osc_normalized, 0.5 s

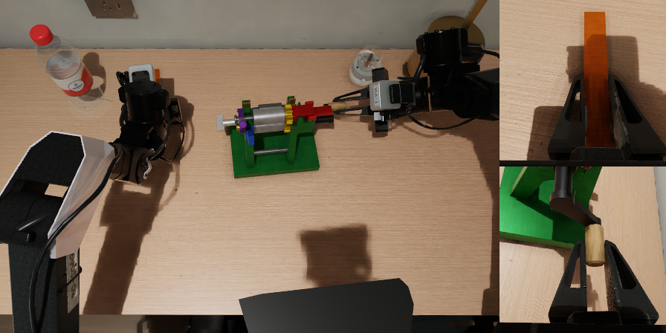R 429 -146 95, 23 86 -46, 90 -2 43, 15. L 539 201 11, 84 4 -55, 4 -100 -1, 20. Camera 100 56 683, 37 -4 -93, -12 -99 0

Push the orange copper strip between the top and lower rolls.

[0.000, 0.000, 0.000, 0.000, 0.000, 0.000, 0.78, -0.355, -0.138, 0.186, -0.001, 0.014, -0.016, 0.60]
